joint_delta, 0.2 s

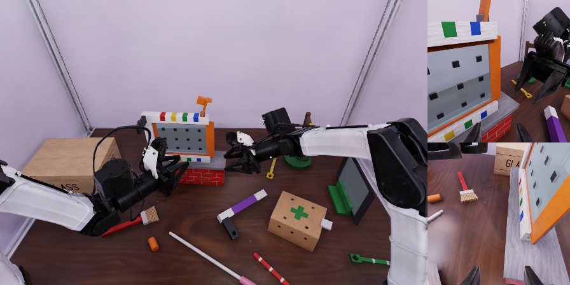R joints 29 115 80 -9 -49 -47, 376 -49 144, 5 89 -45, 98 3 17, 43. L joints -45 95 33 61 -1 0, 323 85 194, 72 -69 -2, -69 -72 0, 34. Camera -158 -20 663, 77 2 -64, 2 -100 -1

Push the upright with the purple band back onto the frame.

R529448518348637375501 L500500500500500500499
